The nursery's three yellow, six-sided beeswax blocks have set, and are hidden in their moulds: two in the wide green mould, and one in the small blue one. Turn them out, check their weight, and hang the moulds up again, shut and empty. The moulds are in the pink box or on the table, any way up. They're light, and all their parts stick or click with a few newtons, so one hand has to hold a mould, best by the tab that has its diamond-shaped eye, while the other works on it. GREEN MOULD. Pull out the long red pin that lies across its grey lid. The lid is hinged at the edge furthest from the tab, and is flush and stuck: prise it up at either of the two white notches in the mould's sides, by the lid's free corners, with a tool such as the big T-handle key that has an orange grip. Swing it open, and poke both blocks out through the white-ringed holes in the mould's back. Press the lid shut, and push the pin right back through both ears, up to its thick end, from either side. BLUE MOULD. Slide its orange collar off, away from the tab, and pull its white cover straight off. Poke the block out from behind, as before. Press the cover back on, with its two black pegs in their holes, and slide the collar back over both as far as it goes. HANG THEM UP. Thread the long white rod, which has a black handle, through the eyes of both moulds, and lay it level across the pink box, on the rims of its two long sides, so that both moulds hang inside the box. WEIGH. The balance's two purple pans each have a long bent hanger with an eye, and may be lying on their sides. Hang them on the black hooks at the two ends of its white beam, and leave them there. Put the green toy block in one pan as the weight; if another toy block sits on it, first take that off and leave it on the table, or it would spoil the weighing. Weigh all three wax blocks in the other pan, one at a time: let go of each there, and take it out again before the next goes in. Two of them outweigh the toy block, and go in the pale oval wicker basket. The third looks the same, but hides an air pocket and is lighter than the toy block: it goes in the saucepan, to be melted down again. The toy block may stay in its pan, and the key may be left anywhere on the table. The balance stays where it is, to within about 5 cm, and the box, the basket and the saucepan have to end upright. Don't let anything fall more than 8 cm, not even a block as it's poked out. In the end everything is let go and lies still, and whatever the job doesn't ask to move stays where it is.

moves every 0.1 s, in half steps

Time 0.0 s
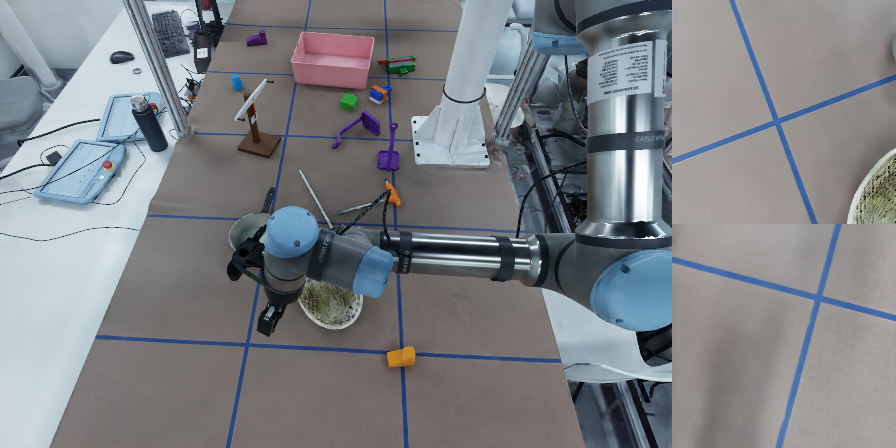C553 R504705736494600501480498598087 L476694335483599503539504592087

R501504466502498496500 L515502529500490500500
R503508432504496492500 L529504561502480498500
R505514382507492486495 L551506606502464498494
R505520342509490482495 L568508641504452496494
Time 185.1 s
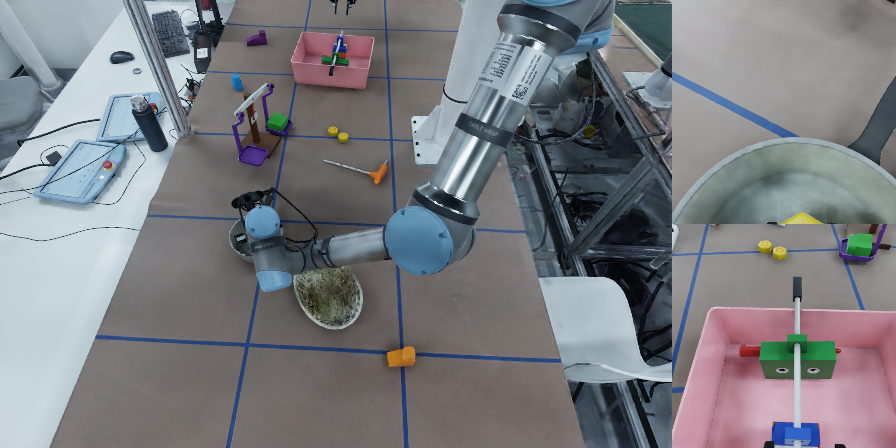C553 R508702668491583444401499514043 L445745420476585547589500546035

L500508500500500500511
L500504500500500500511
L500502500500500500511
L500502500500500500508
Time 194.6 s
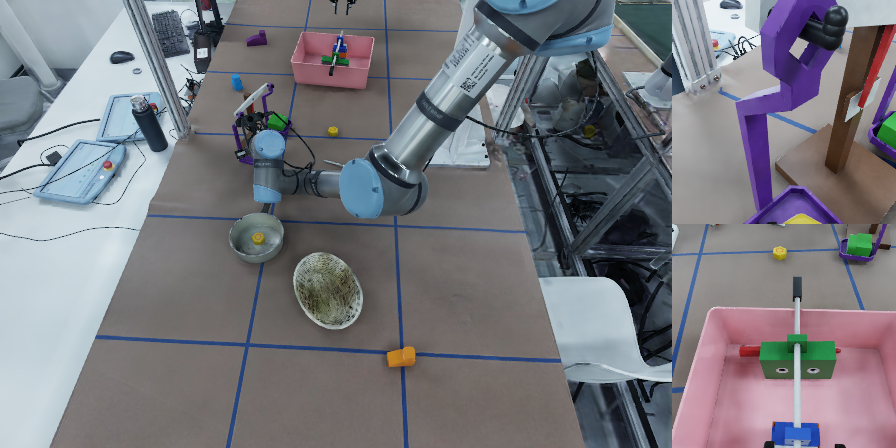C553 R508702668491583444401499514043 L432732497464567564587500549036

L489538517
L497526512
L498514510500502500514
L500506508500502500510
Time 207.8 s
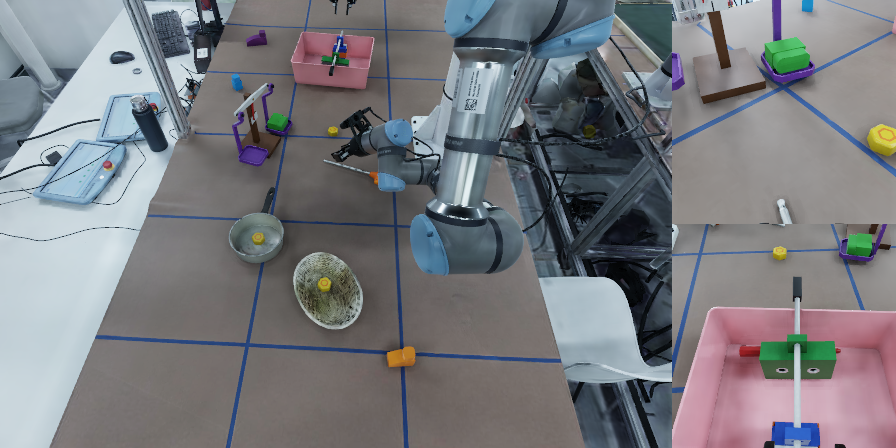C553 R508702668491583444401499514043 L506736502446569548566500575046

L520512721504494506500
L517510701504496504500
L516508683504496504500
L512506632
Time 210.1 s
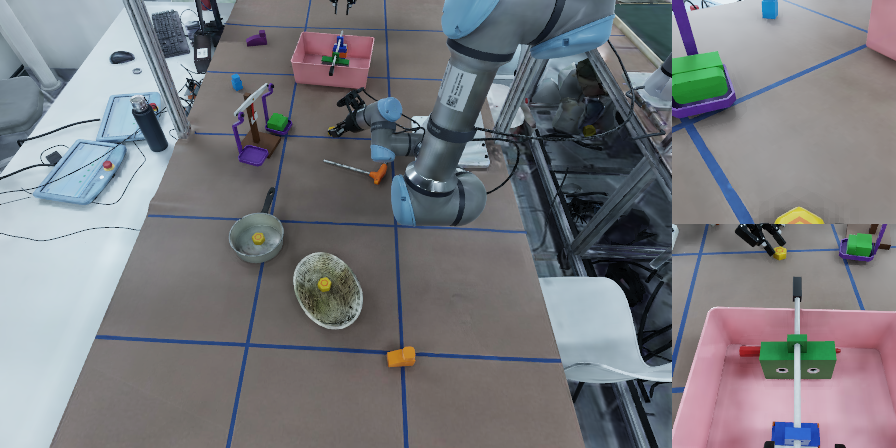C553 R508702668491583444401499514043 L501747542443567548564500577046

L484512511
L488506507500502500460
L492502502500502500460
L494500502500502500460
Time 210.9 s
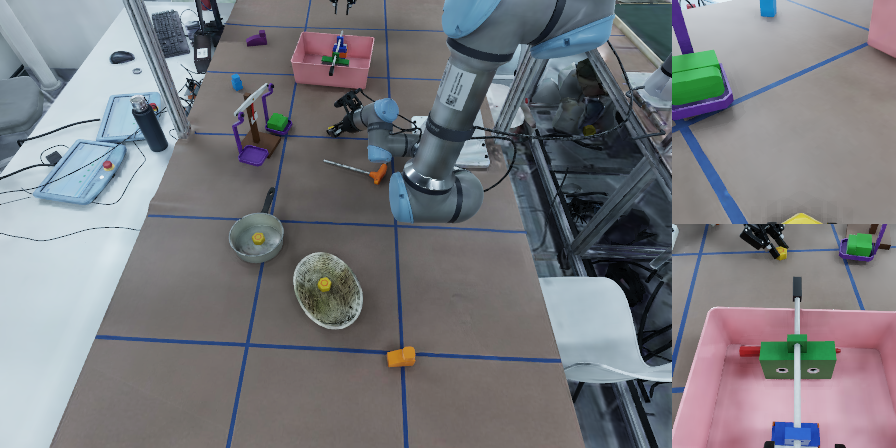C553 R508702668491583444401499514043 L499749543444567548565500576036

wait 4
L498474498
L494448494
L461440468
L427440439
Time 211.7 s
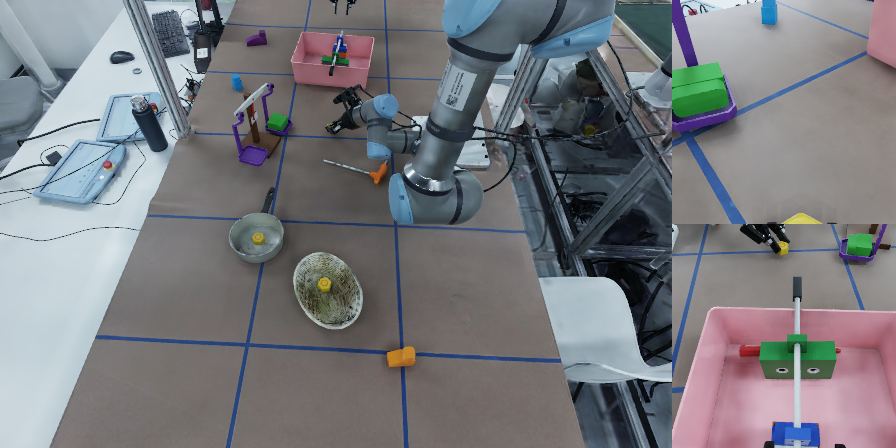C553 R508702668491583444401499514043 L498745543444567548565500576036

L392446411
L365450390
L349452378
L340450371
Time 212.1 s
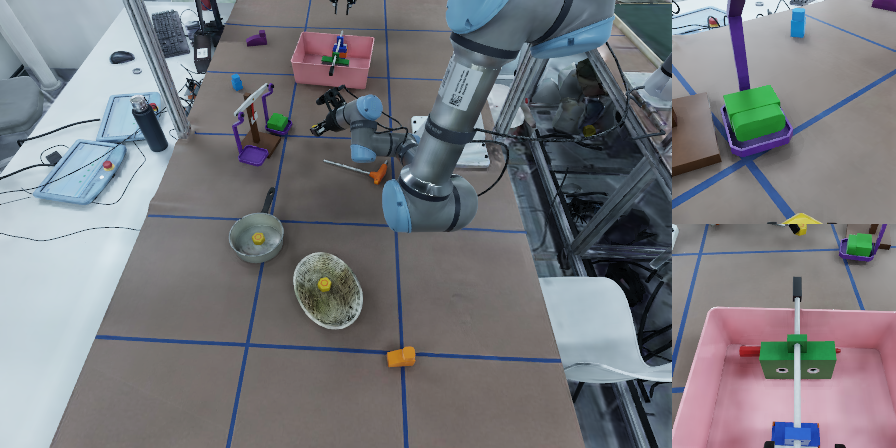C553 R508702668491583444401499514043 L485738532444567548565500576036

L336450369
L334452367
L334454363500498500490
L334454363
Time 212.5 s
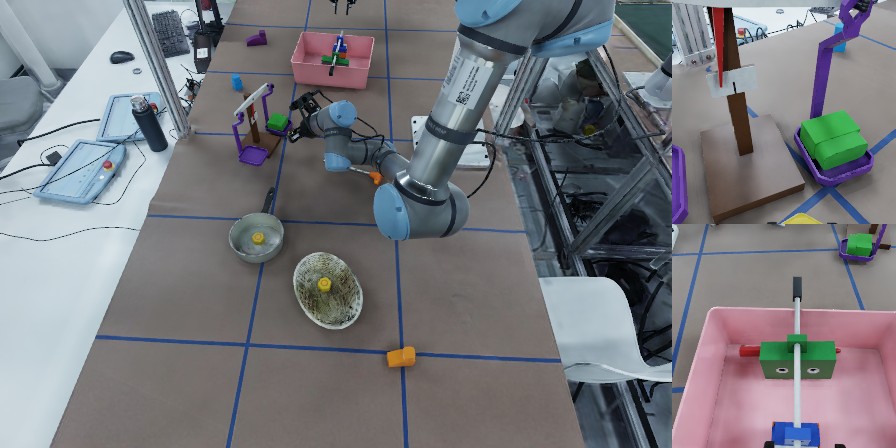C553 R508702668491583444401499514043 L465732517444567548565500576036

L334454363
L334456365
L351480398
L369504434
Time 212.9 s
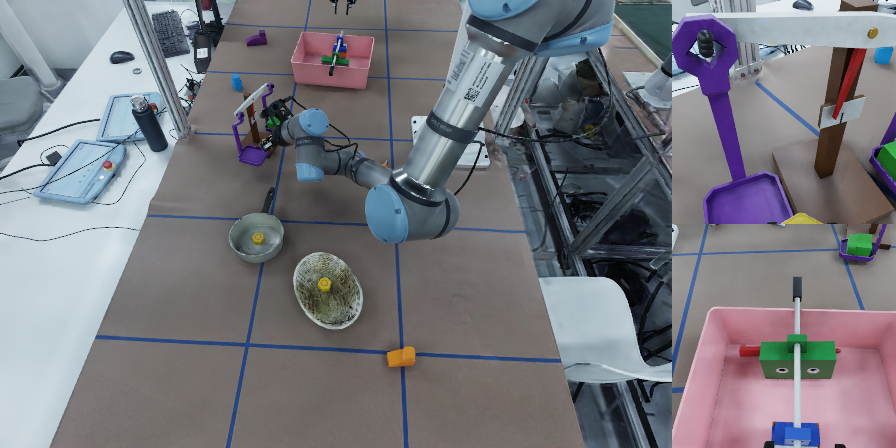C553 R508702668491583444401499514043 L443727500443567548564500577036

L399530470
L422550497
L448556506
L466556509
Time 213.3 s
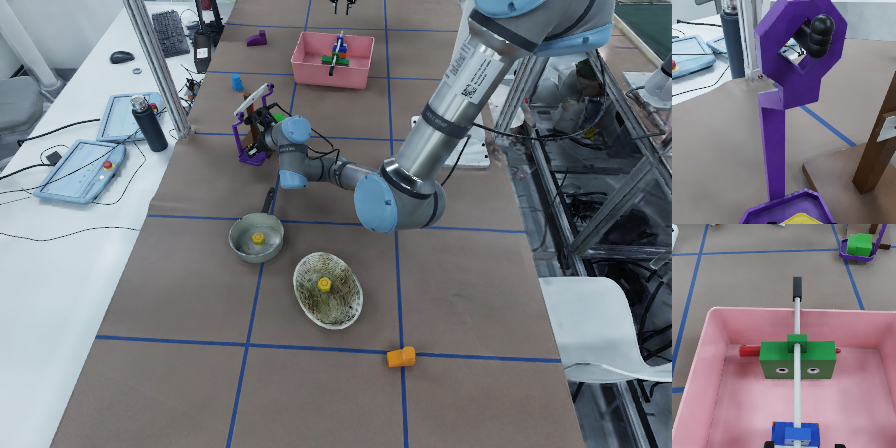C553 R508702668491583444401499514043 L432731498443567548564500577036

L480542507
L490528504
L498518504500500502514
L500512504500500500510
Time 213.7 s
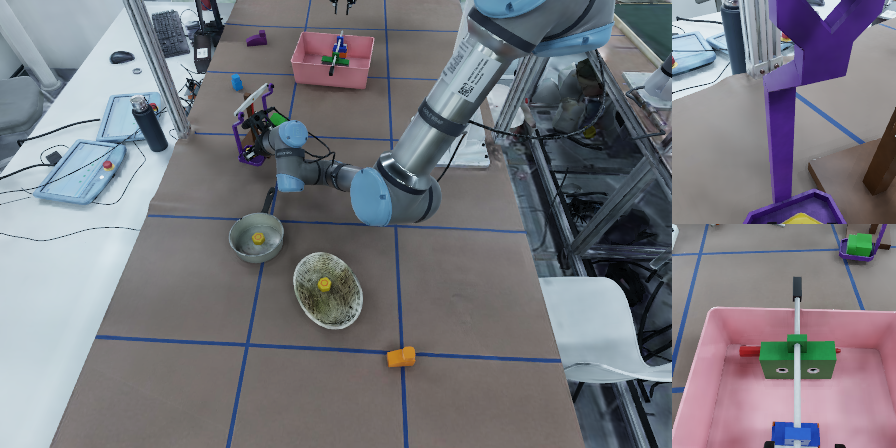C553 R508702668491583444401499514043 L430735499443567548564500577036

L502508502500500500510
L502506502500500500510
L502504502500500500507
hold
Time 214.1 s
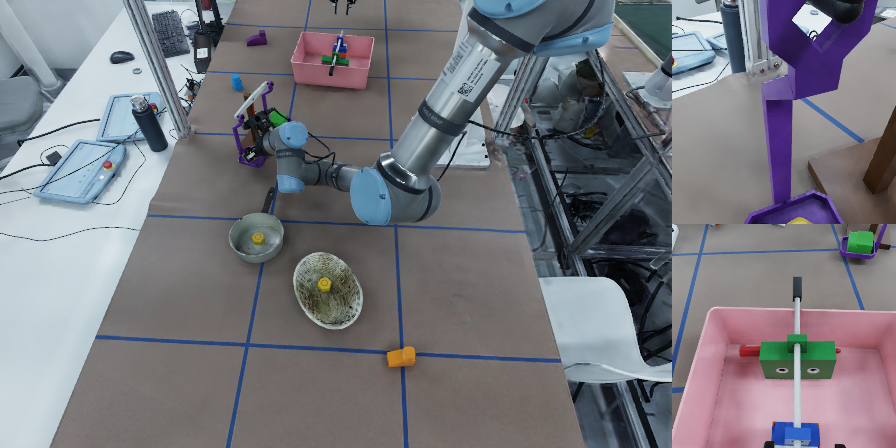C553 R508702668491583444401499514043 L430736499443567548564500577046

hold
hold
hold
hold
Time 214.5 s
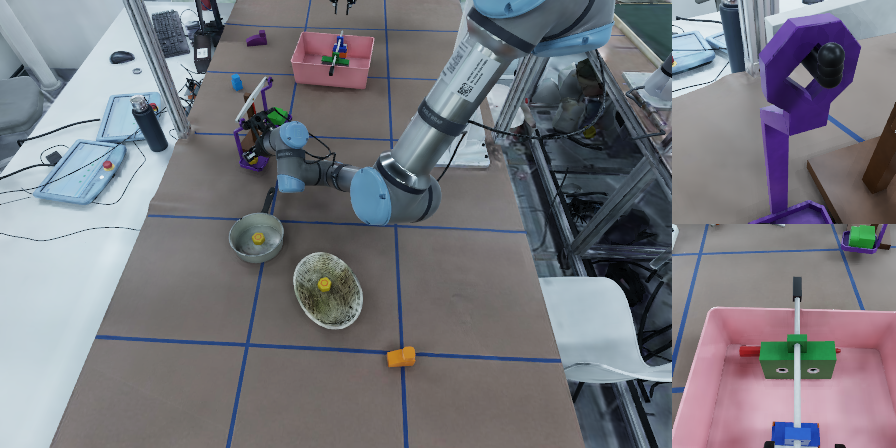C553 R508702668491583444401499514043 L431736499443567548564500577046

hold
hold
L510488492
L519476483
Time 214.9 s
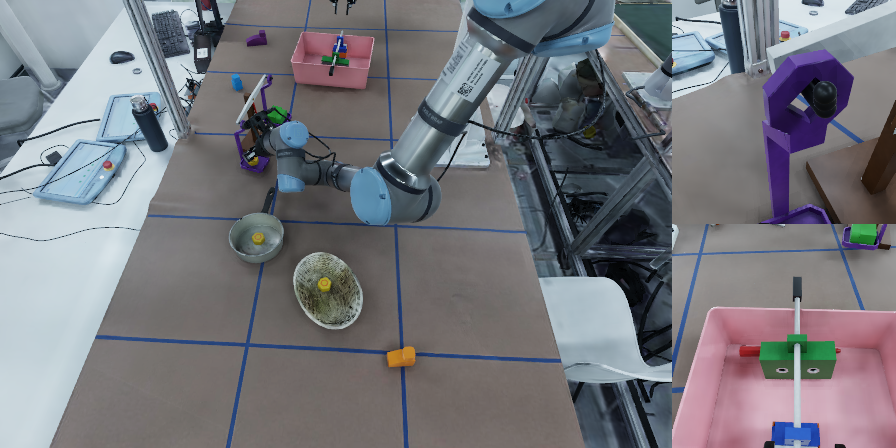C553 R508702668491583444401499514043 L431735499443567548564500577046

L529468473
L535462466
L536458464
L536456464
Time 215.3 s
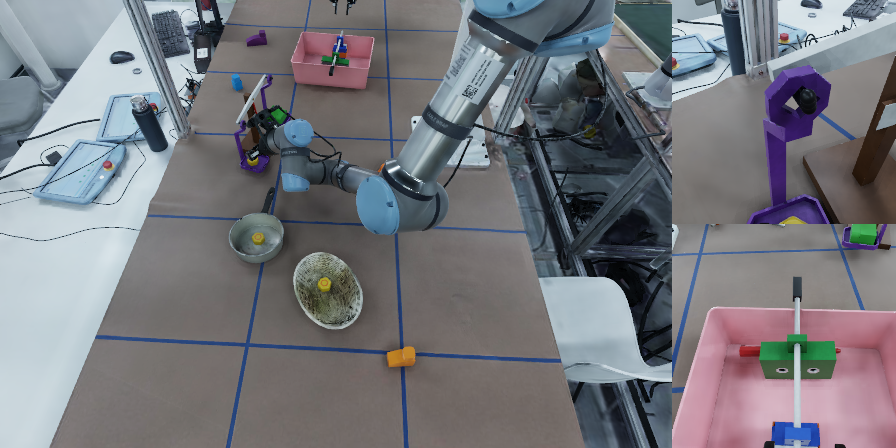C553 R508702668491583444401499514043 L434732497443567548564500577046

L527464471
L517476477
L509486486
L504492490
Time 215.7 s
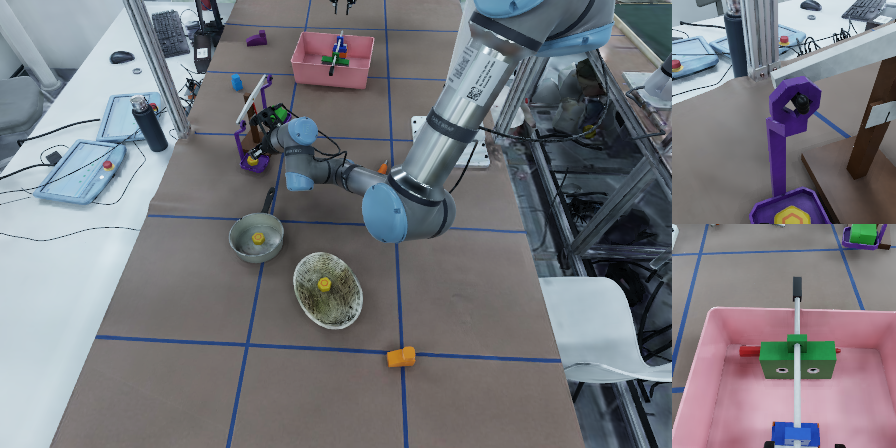C553 R508702668491583444401499514043 L438728494443567548564500577046

L500496492
L498498494
L498500494
L498500496
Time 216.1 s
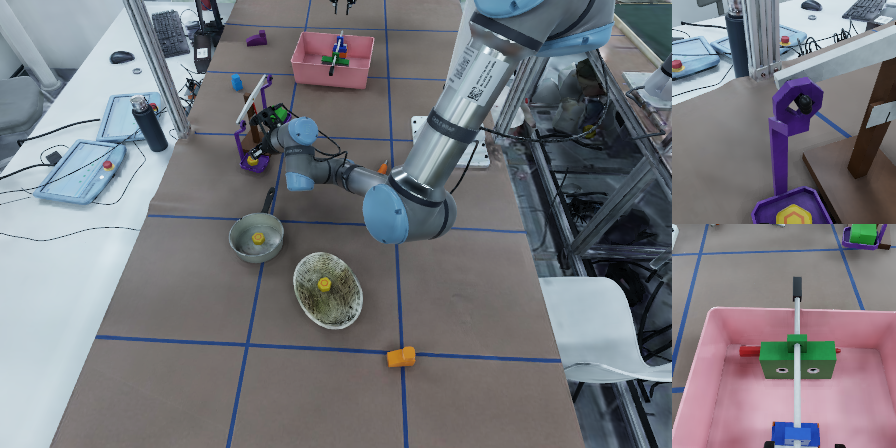C553 R508702668491583444401499514043 L438727493443567548564500577046

hold
hold
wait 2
L496526504
L490550508
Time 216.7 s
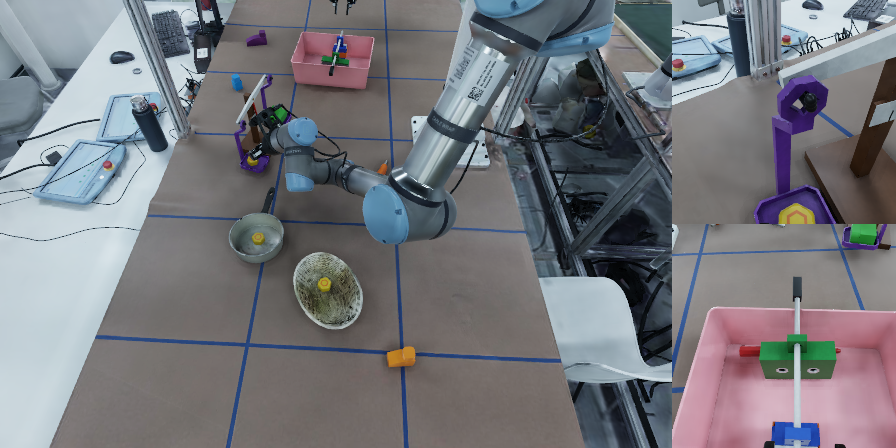C553 R508702668491583444401499514043 L437728492443567547564500577046

L481572519
L473586529
L468580535
L464572538
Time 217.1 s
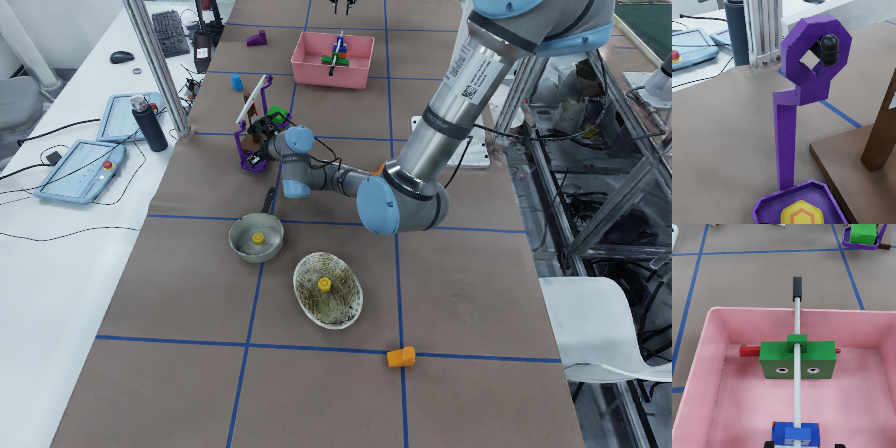C553 R508702668491583444401499514043 L435736494443567547564500577046

L468556535
L471544531
L481530525
L489518519
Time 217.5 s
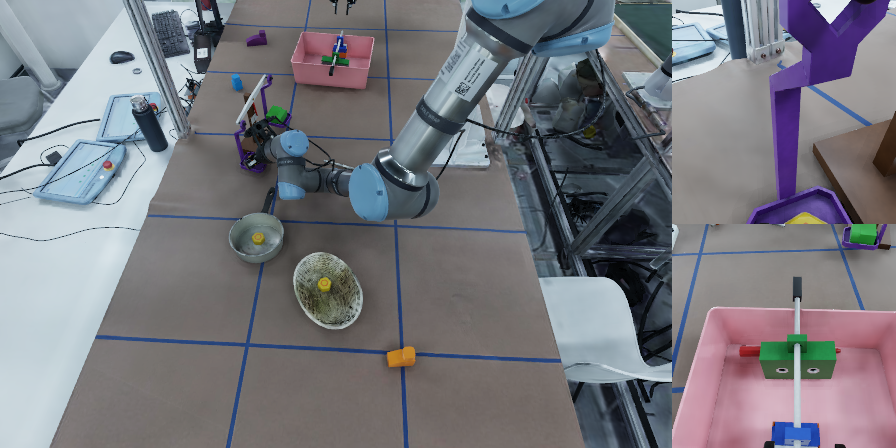C553 R508702668491583444401499514043 L430743498443567547564500577046

L495510512502500500460
L498506510502500500460
L502504508502500500460
L502502506
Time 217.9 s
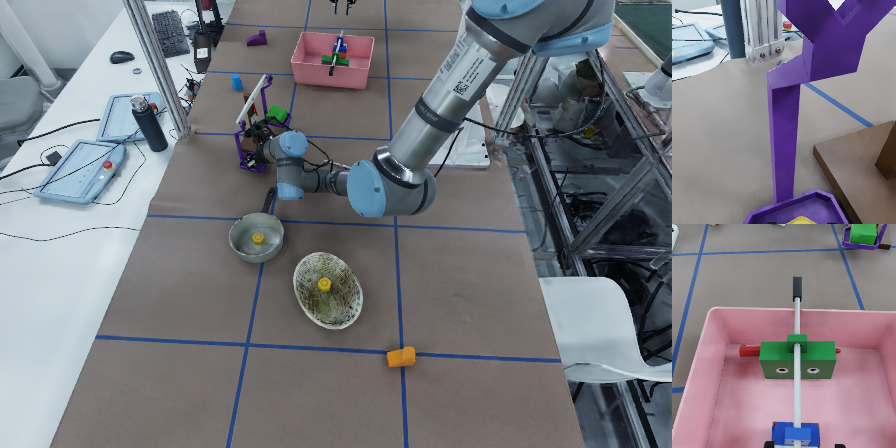C553 R508702668491583444401499514043 L429744499443567548564500577036

L504500504500500500464
L504500502500500500464
L502500500500500500464
hold
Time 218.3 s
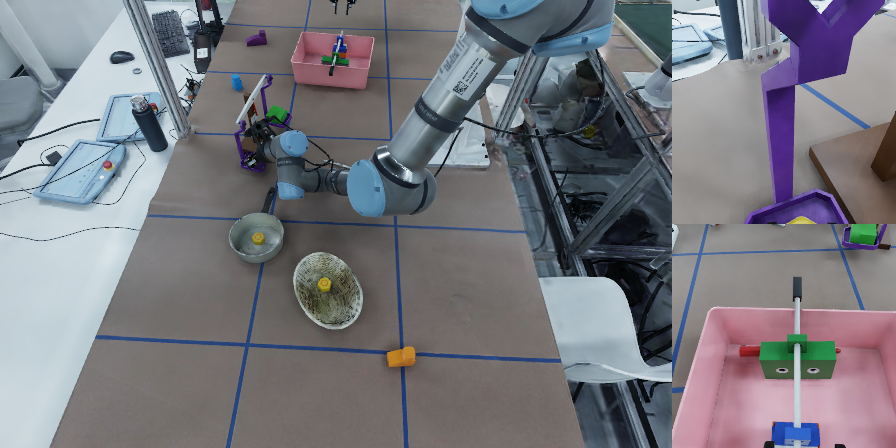C553 R508702668491583444401499514043 L430744500443566548564499577036

hold
L500502496
L500502496
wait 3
L500478498
L500454498
L502432498
L500412496
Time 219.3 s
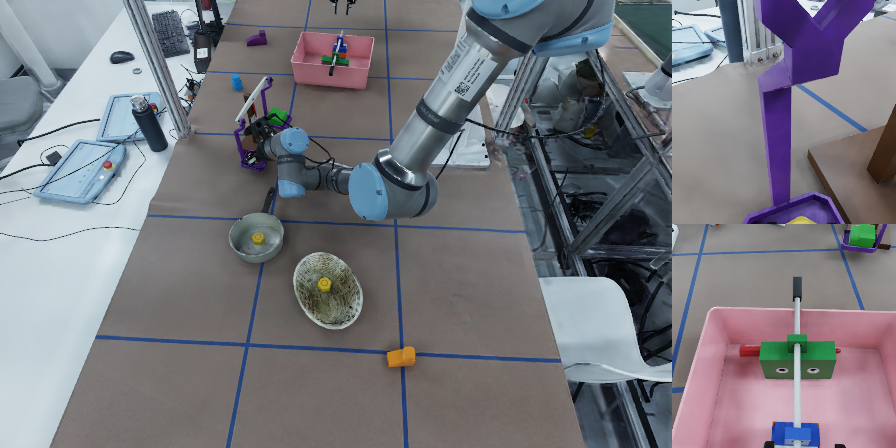C553 R508702668491583444401499514043 L430742499443567548564499577036

L511404485
L521402477
L538406458
L552412442
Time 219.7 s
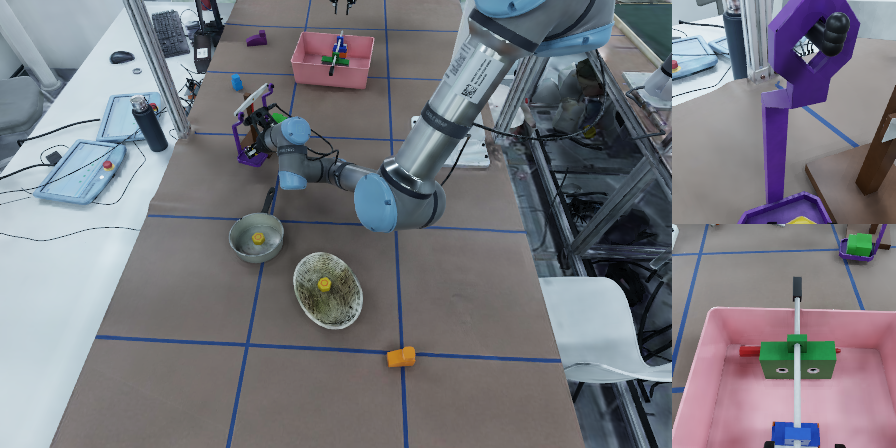C553 R508702668491583444401499514043 L433730497443567548564499577035

L566434409498498500490
L575456379498498498490
L584476350496496496490
L589490330496496494490
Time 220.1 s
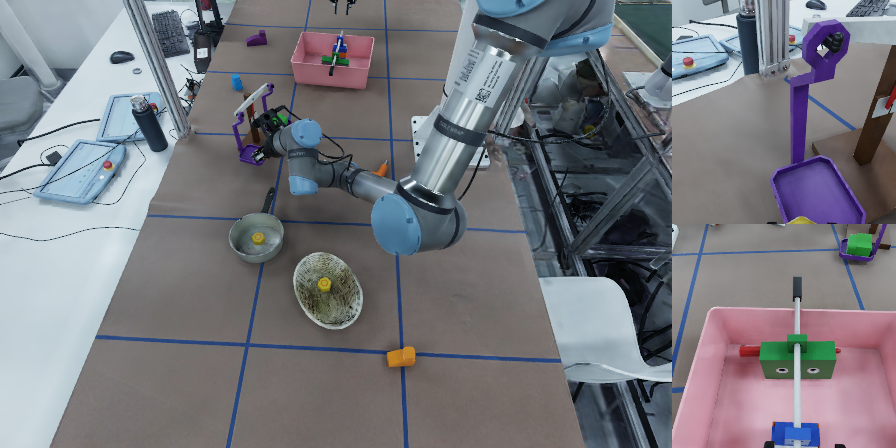C553 R508702668491583444401499514043 L442724483443568547563500578035

L592498318496494494490
L596502312496494494490
L596504308496494494490
L598504308496494494490
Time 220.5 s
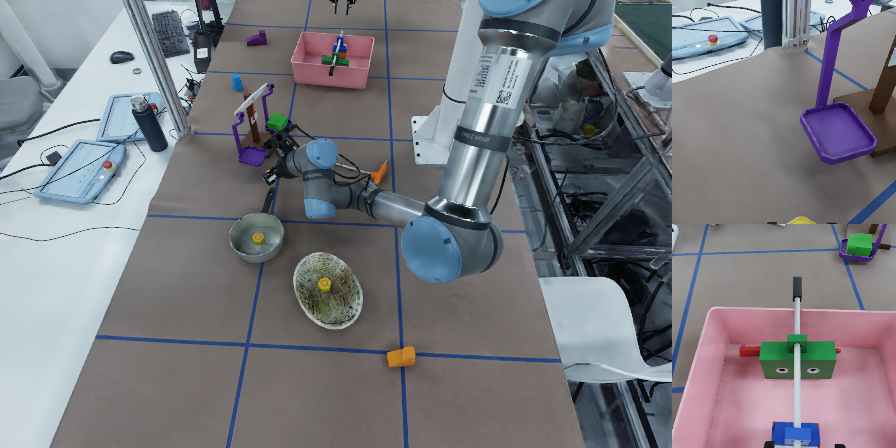C553 R508702668491583444401499514043 L452725463444570544561500579035

L598506308496496494490
L598506306496496494490
L598506306496496494490
L598506306498494494490
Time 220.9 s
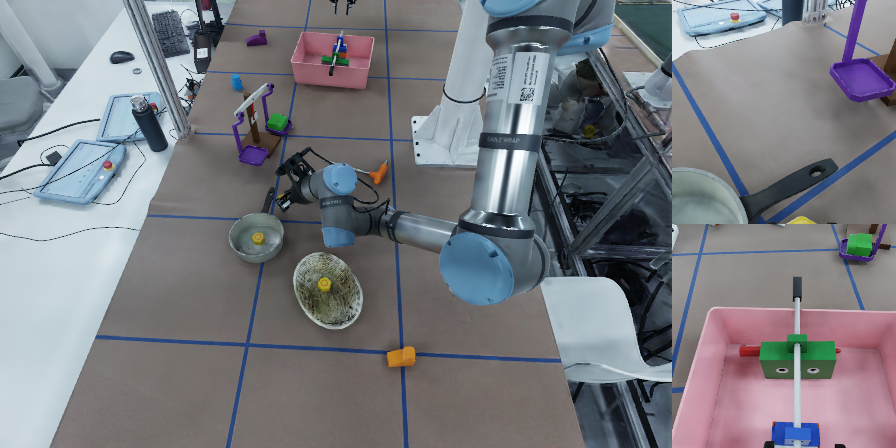C553 R508702668491583444401499514043 L466726437445573541559500580035

L598506306498494494490
L598506308498494494490
L598506306496494494490
L598506306496494496490
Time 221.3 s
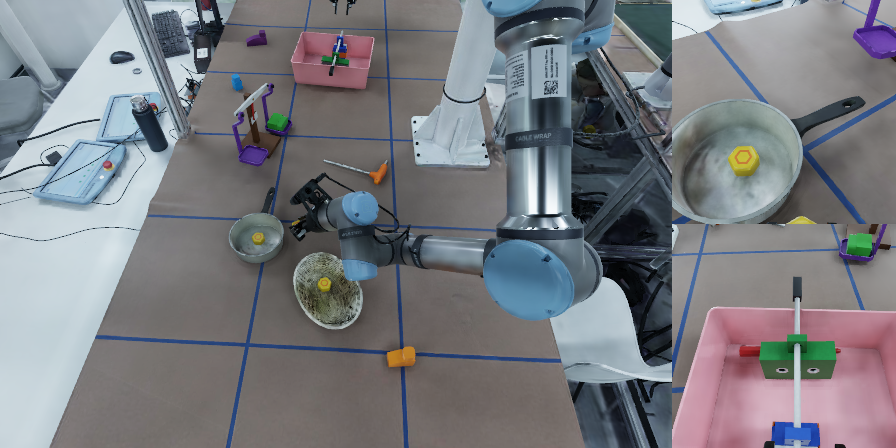C553 R508702668491583444401499514043 L478728413446575538557499582035

L598508306496496496490
L600508305496496494490
L600510303496496494490
L600510303496494494490
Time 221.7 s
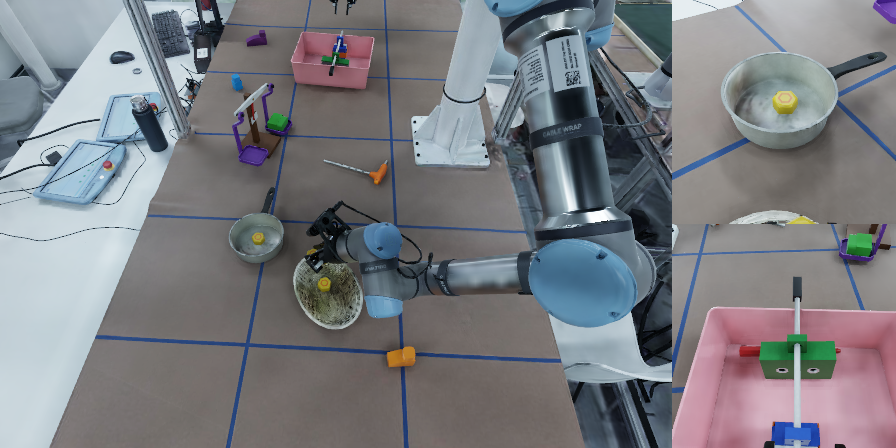C553 R508702668491583444401499514043 L490729390447577536556500583035

L587530328496494494490
L574550353496496496490
L552574398
L531592437
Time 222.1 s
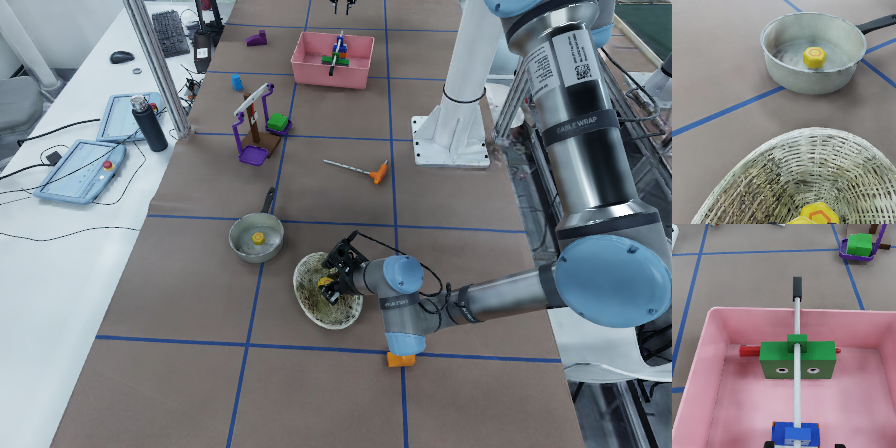C553 R508702668491583444401499514043 L499734371448579533554500584035

L516588465
L505576488
L502552498
L500532502
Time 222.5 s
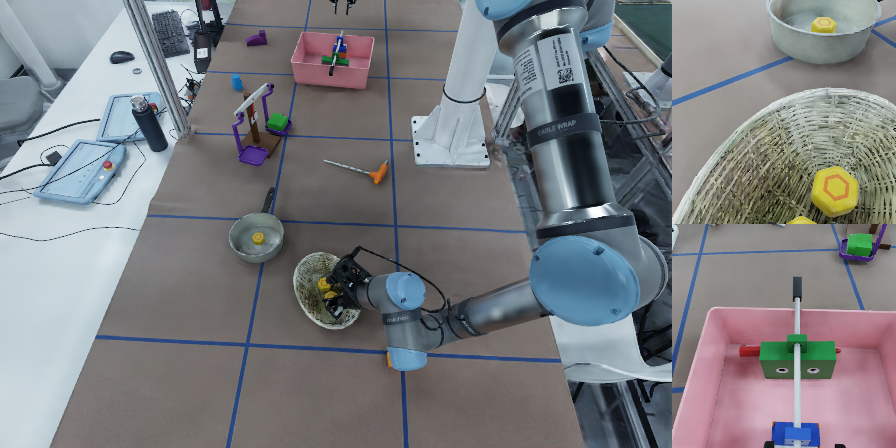C553 R508702668491583444401499514043 L501744368448579533554500584035

L498518504502500500514
L498508504502500500511
L496504504502500500511
L496500504502500500511
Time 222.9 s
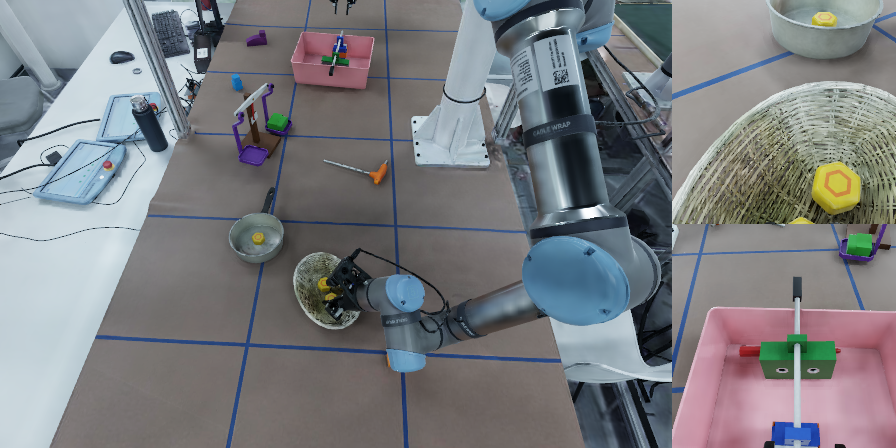C553 R508702668491583444401499514043 L501745368448579533554500584038

L498500502502500500507
hold
hold
hold
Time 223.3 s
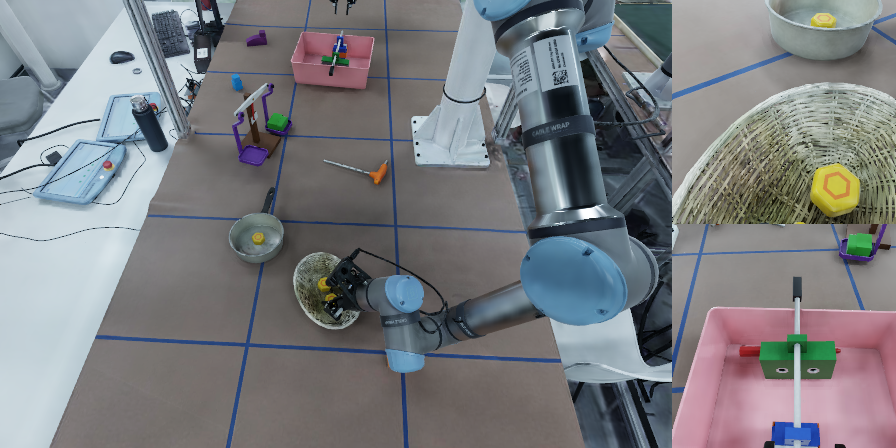C553 R508702668491583444401499514043 L501746369448579534554499584046

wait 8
L504476498
L506452496
L512424491
L517404487
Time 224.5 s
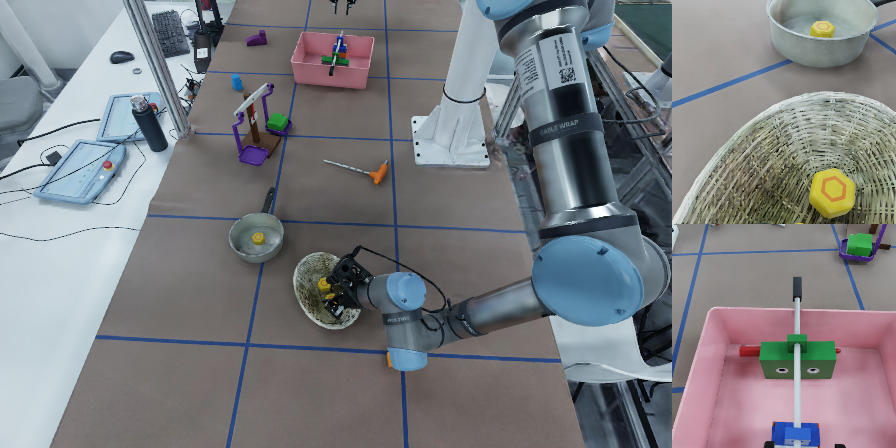C553 R508702668491583444401499514043 L501741368448579534554499584046

L529382481
L539364476
L541366474
L541372476
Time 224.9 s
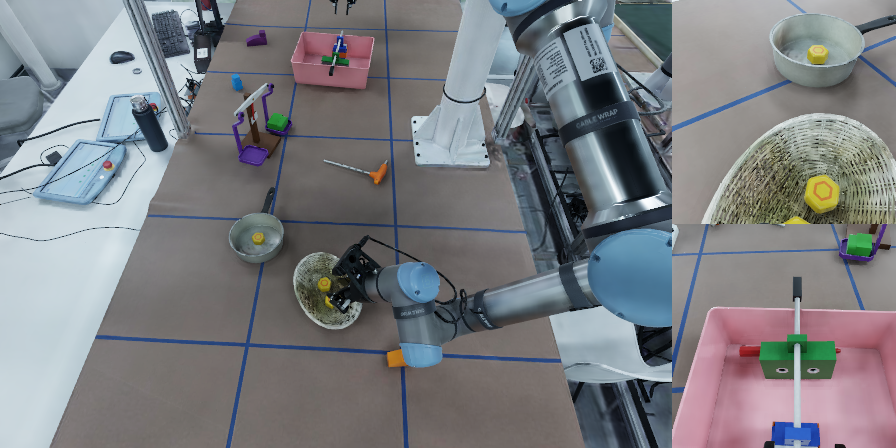C553 R508702668491583444401499514043 L505726365448579534554499584046

L531408483
L522440489
L512466495
L506484498
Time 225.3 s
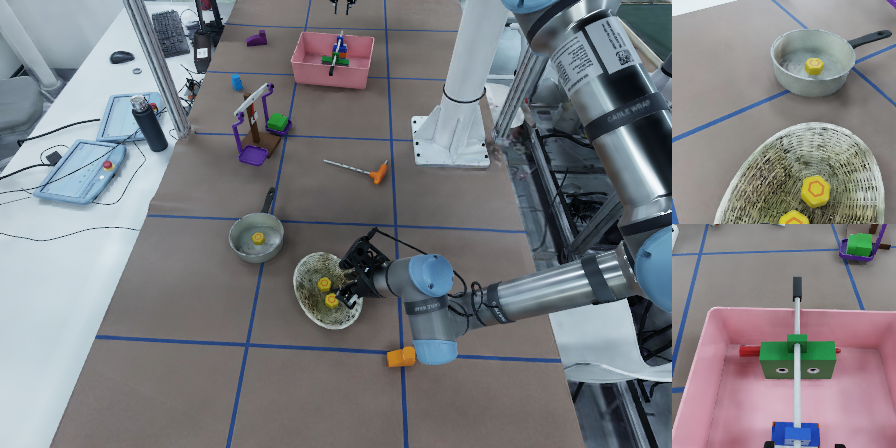C553 R508702668491583444401499514043 L508717364448579534554499584046

L502492500
hold
hold
hold
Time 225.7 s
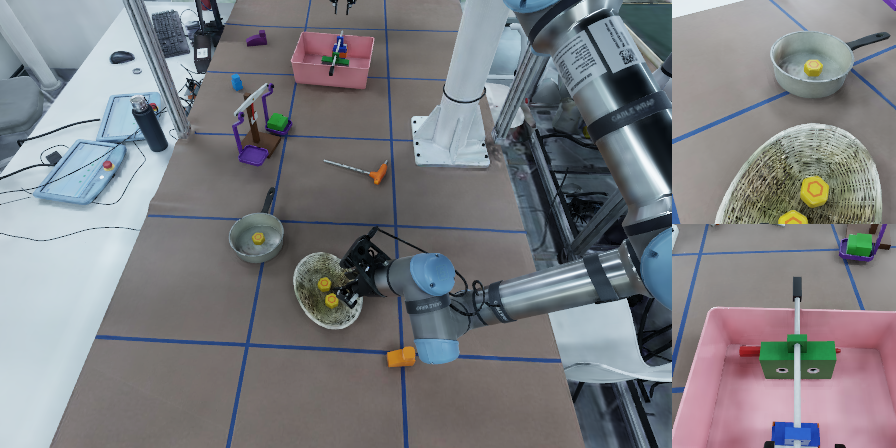C553 R508702668491583444401499514043 L508716363448579534554499584046

hold
hold
hold
hold
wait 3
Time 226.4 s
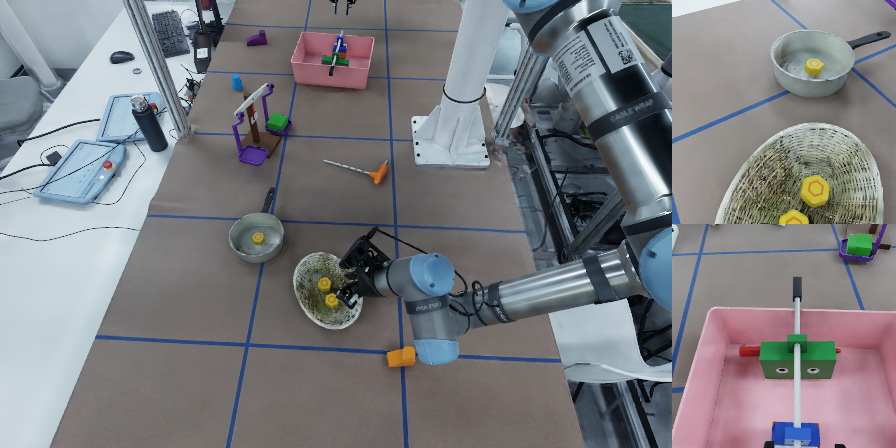C553 R508702668491583444401499514043 L508716363448579534554499584046

hold
hold
hold
hold
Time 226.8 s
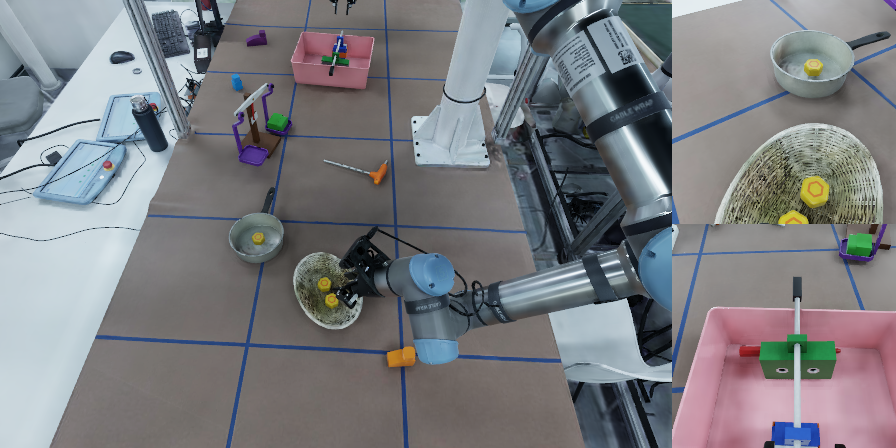C553 R508702668491583444401499514043 L508716364448579534554499584046

hold
hold
hold
hold
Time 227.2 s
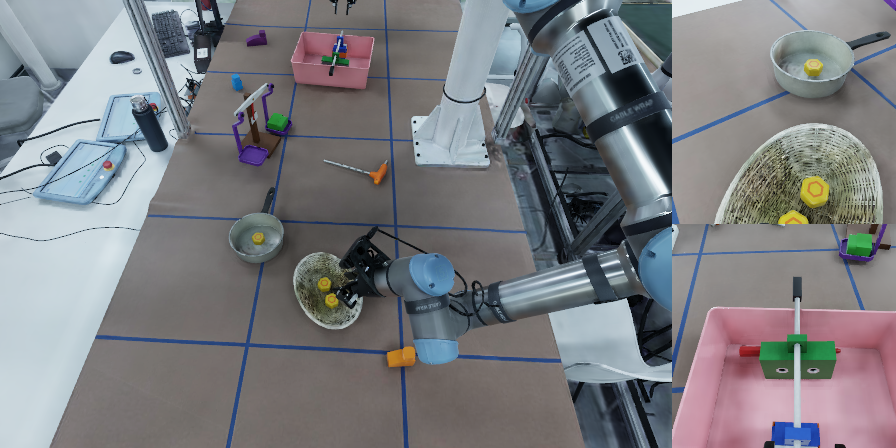C553 R508702668491583444401499514043 L508716364448579534554499584046

hold
hold
hold
hold
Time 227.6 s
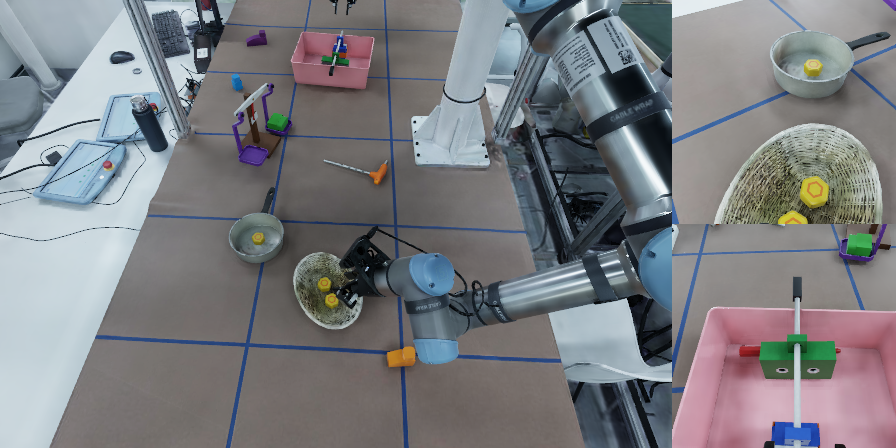C553 R508702668491583444401499514043 L508716364448579534554499584046

done
